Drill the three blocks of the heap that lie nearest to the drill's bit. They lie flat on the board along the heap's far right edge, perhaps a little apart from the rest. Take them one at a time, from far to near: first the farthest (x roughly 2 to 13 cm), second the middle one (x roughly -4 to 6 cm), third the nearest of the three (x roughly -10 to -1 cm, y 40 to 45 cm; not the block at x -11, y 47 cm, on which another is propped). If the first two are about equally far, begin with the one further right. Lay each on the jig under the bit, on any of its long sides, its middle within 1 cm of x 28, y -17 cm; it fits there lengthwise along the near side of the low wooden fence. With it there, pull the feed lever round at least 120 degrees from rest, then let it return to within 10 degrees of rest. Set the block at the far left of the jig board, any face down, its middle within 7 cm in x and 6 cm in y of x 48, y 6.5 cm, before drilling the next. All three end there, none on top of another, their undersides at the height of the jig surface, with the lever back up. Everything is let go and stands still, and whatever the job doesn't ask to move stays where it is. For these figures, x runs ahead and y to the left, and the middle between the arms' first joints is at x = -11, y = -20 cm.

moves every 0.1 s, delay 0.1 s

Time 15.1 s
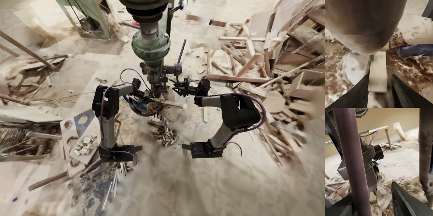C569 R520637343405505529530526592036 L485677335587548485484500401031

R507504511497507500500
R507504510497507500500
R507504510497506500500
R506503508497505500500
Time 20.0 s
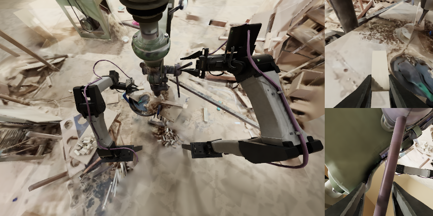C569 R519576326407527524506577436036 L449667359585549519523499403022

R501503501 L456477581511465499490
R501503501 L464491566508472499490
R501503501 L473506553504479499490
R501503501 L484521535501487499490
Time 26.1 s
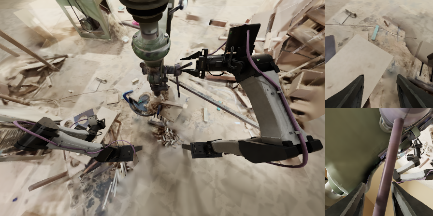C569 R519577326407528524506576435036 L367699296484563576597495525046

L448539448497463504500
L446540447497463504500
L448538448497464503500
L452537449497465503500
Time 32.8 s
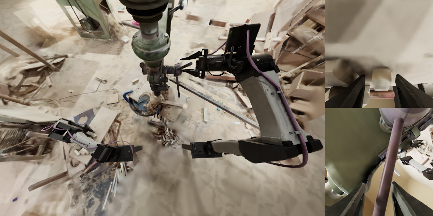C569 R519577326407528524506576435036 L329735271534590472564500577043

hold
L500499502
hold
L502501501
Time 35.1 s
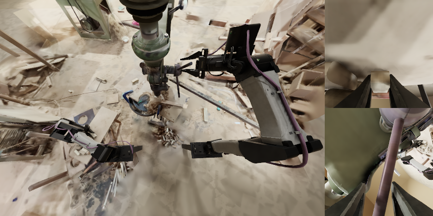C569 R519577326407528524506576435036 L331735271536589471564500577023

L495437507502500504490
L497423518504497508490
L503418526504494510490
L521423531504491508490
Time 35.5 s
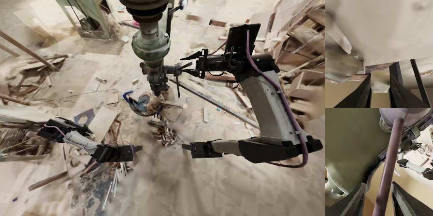C569 R519577326407528524506576435036 L336720270540586468564499577023

L534431534504489506490
L544437534504487504490
L547439535504486504490
L548440536504484504490
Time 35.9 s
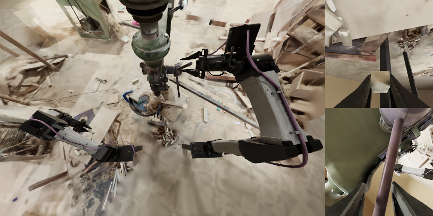C569 R519577326407528524506576435036 L349699278540587469559502581022

L551440536504483504490
L556442536503482503490
L561443534503482501490
L566446534502482499490
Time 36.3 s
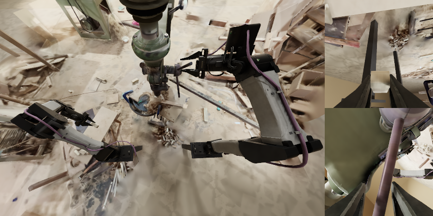C569 R519577326407528524506576435036 L365683288539588475549503587023

L569450533502481498490
L573457534502481498490
L575462534501481498490
L577470535501481498490
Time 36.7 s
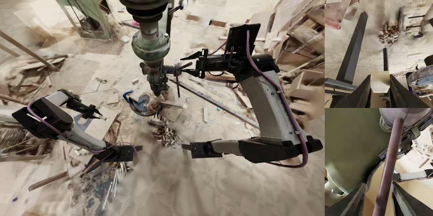C569 R519577326407528524506576435036 L386670299541589479539504592023

L577477537502480497490
L577485537503480497490
L576490540504479498490
L575494543505480498490
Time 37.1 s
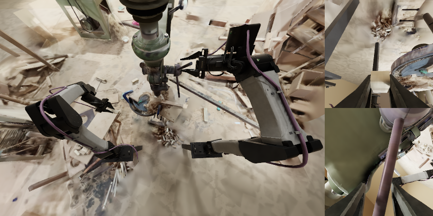C569 R519577326407528524506576435036 L411665308544588481528507596023

L575496545505480498490
L575497546506480498490
L575498546505480497490
L574499546505480496490
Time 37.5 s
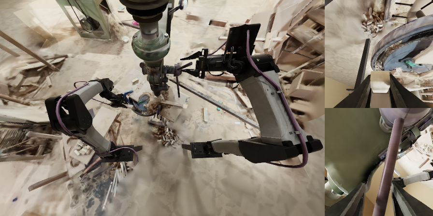C569 R519577326407528524506576435036 L436667319544589486517507598023

L573500548505480496490
L566503544504485495490
L560503538504490495490
L551504529504496495490
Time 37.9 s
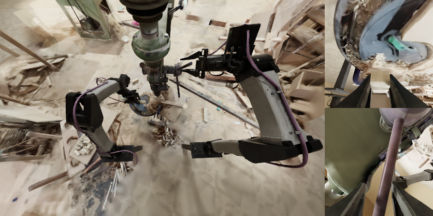C569 R519577326407528524506576435036 L458669329544589492505506600023

L545504522504501496490
L535502517504503496490
L526500514504503496490
L515497511504501496490
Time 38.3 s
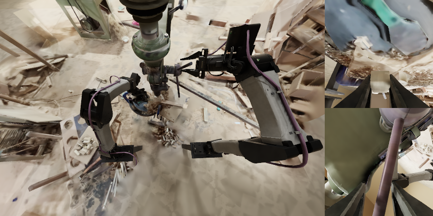C569 R519577326407528524506576435036 L471673333544589491507506600023

L509495509504500496490
L506494509504499496490
L506494509504499496490
L505494509504500496490
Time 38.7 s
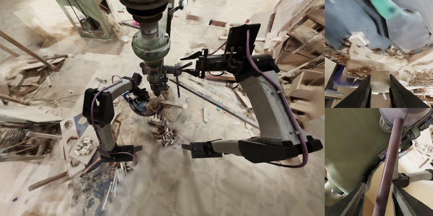C569 R519577326407528524506576435036 L473673333544589491508506600023

L505494508504500496490
L505494507503500496490
L504495506502500497490
L503496504
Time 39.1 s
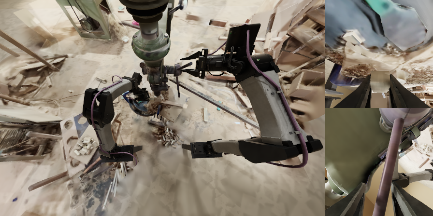C569 R519577326407528524506576435036 L474673335546588493508504600023

L502497502
hold
hold
hold
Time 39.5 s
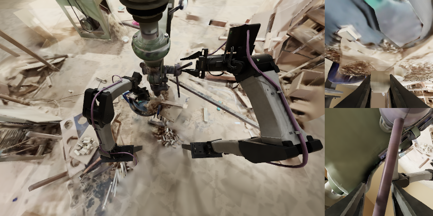C569 R519577326407528524506576435036 L475672336548588494508502600023

L508505499499502500490
L516511498499504501490
L522515497498506501490
L525519493497507501490
L519516494498505501490
L512511497499503501490
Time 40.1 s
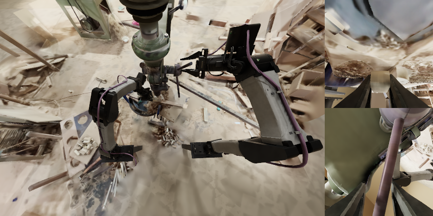C569 R519577326407528524506576435036 L481675335547588491513503599023

L506506499
L503504501
L501504500
L501504499
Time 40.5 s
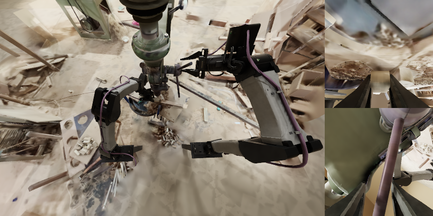C569 R519577326407528524506576435036 L483676335547588490515503599023

L501504499
L501504499
L501504499
L500503499
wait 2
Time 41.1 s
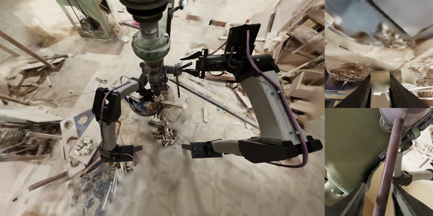C569 R519577326407528524506576435036 L484677335547588489515504599023

hold
L500501502
L502502504
L503503505501501500490
L504503504
R500509490508499498500 L502502502
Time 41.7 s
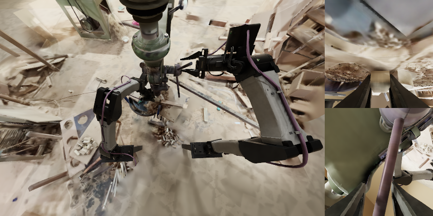C569 R519577326407528524506576435036 L484678336547588490515503599023

R499518480517498496500
R498537467532496492500 L500500500500501500514
R498545461545495489500
R498562467554494486500 L499500500500501500508
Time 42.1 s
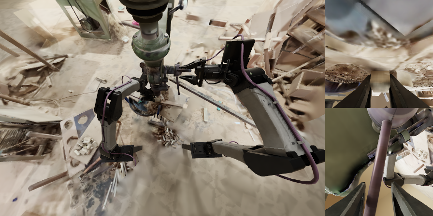C569 R519585320408528527511585449036 L485678336547588489516504599029

R499570478560492485500 L500500503
R500574497564491484500 L500500502
R500579510564491483500
R502581528563492483500
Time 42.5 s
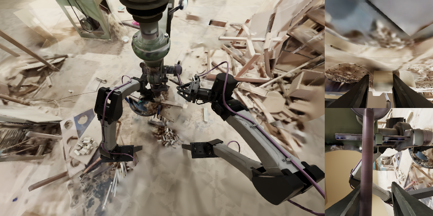C569 R519606313409521534524597504036 L485678335547588488516505599032

R504582543562493482500
R508569555560495483500
R513558564558497484500
R516540562550501487500
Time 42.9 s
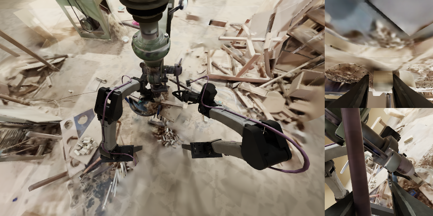C569 R517629326406512532530573561036 L485678336547588488516505599032

R515524557544501488500
R514517546532503491500
R514513539523505492500
R513510528512507495500
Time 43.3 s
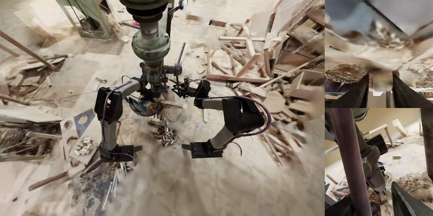C569 R518636340405505529529536588036 L485678336547588488517504599032

R513510521504508497500
R513510518499509498500
R513510518497510498500
R513511519496510499500
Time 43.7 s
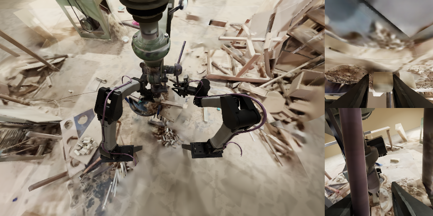C569 R518636342404504527528526593036 L485678335547588488517504599032

R514511519495510499500
R513510518495510499500
R512510516495510499500
R512509514495509499500
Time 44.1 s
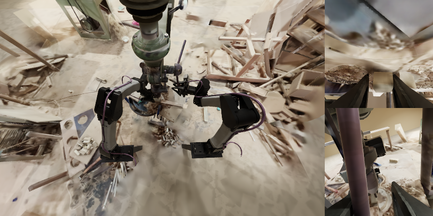C569 R518636343404504528528525593036 L485678335547588488517504599031

R511508512496508499500
R510508510496507499500
R509506509497506499500
R508505507497505500500
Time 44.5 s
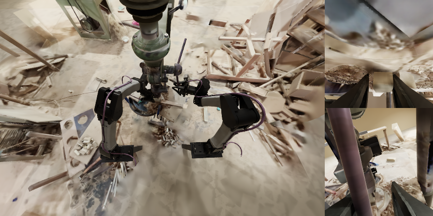C569 R519637345405506531532527591036 L485678335547588488517504599031

R507504505498504500500
R504502503
R502500501
hold
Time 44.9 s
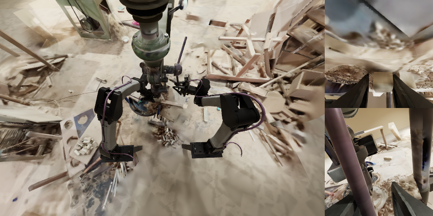C569 R521638346406507535535528589036 L485678335547588488517504599031

hold
R500497486492502502500
R498495471483503504500
R496483448469504508500
R491467432460504512500
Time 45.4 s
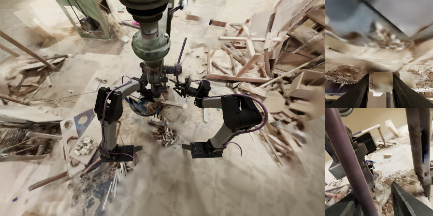C569 R522640342408510538539539583036 L485678335547588488517504599031

R486446428453504515500
R485430431449505518500
R486418445446505519500
R487421452439505519500
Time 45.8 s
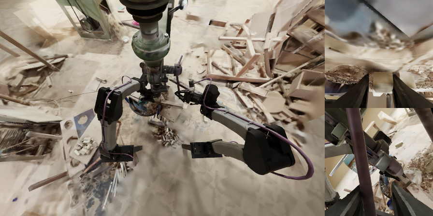C569 R522624323410516540537575554036 L485678335547588488517504599031

R488425472434504518500
R488433479430502517500
R487446488431498517500
R486456492433495517500
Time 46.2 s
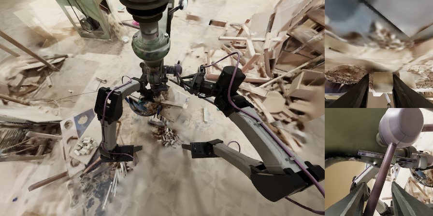C569 R522592322413520545524597504036 L485678335547588488517504599031

R484469492441492517500
R481473488449488517500
R478479480461485516500 L500499500500500500469
R476476477472484515500 L499499500500500500469
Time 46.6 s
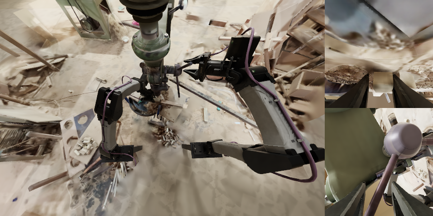C569 R525583333415533542508586450036 L485678336547588489517503599027

R477475471485484513500 L499499498499499501478
R475474467494483511500 L499499497499500501479
R475474466500483510500 L491494496499500501479
R475474468504483510500 L483489496
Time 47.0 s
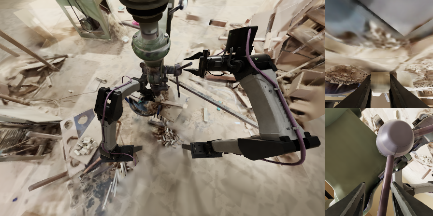C569 R525583334414537536503574432036 L485678336547588490517502599022

R475473470506483510500 L473480497
R475473471507483510500 L464473500
R477474473507484509500 L450467507498499500490
R481476475506486508500 L441463512
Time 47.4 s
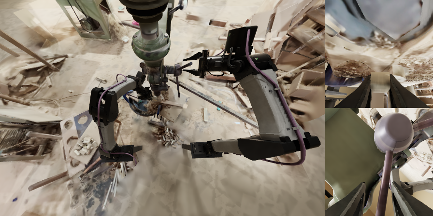C569 R523582332413536533504572431036 L477672337547588492515501599022

R488480480505489507500 L435471523498494500490
R494485485503492506500 L433481529498488500490
R496491490502494504500 L434498529497484500490
R497498495500496502500 L435509531495483499490
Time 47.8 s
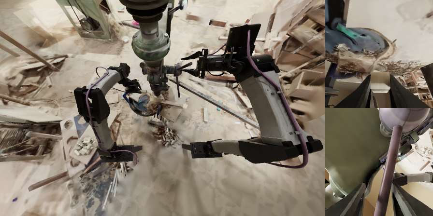C569 R520577327408529527505576436036 L456661349547588502503496600022

R499502499 L436519534494482499490
R499504500 L436524535493481499490
R500504501 L439523533493481499490
R500504502 L442520531494481498490
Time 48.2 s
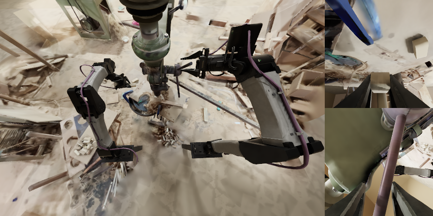C569 R519576326407527524506577436036 L433662363546588514483494598022

R500504502 L456524522494485498490
R500504502 L467530513492488498490
R500504502 L485540501491493498490
R500504502 L496546496491496498490
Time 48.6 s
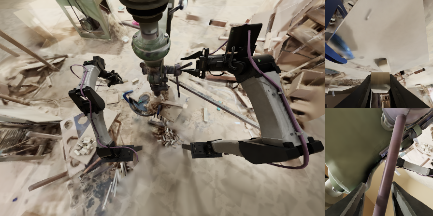C569 R519576326407527524506577436036 L416664373543587523467492594022

R500504502 L503543492492498498490
R500503502 L503537495494499498490
R500503502 L502532497496499498490
R500502502 L502529497497500499490
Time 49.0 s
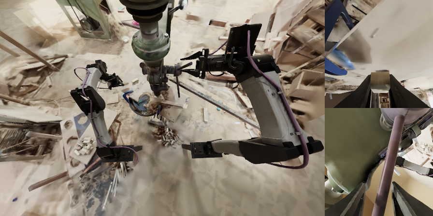C569 R519576326407528524506576436036 L416671372543588520465496593022

L503527496496500498490
L503521496496500498490
L502516498497500499525
L502516497496500499525
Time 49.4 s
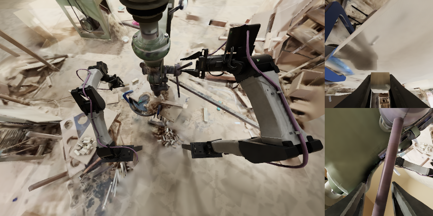C569 R519577326407528524506576435036 L416674372543588520465496593024

L503516497496500498520
L503517496496500498500
L503516496496500498500
L502512497497500499500
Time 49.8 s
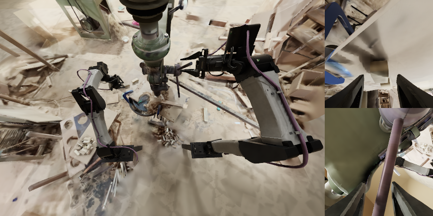C569 R519577326407528524506576435036 L416675372543588519465497593046

L503504500
L504497504
L504494504
L504496501
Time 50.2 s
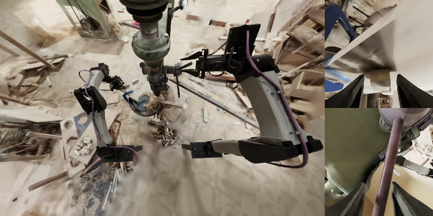C569 R519577326407528524506576435036 L416677373544588519464498593046

L503499497
L502500497
L502500497
L502500498
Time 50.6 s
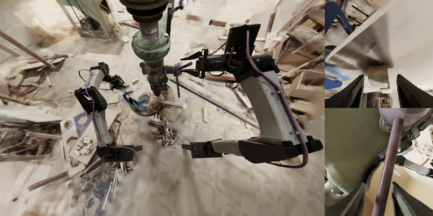C569 R519577326407528524506576435036 L416677373544588518464498593046

hold
hold
hold
hold
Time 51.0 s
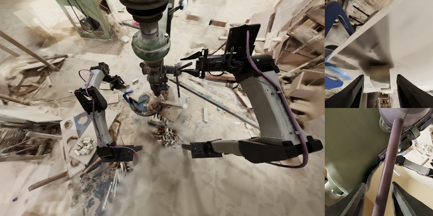C569 R519577326407528524506576435036 L417677372544588518464499593046

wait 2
L495494498
L491488497
L487483496
L485479496
L479474492
L475468488
